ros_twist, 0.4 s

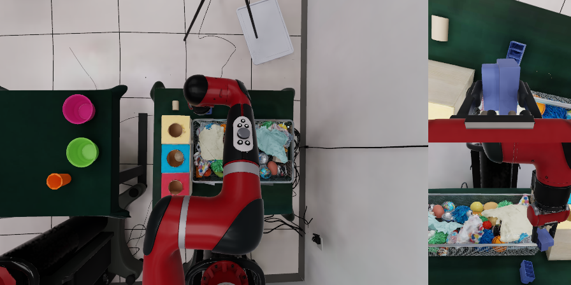R 805 93 162, 0 1 -100, 21 -98 0, 38. Camera 628 50 1036, 1 -2 -100, -2 -100 2

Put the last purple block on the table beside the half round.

twist: {linear: {x: 0.050, y: 0.113, z: -0.149}, angular: {x: 0.00, y: 0.00, z: -0.45}}
gripper: {position: 0.000}
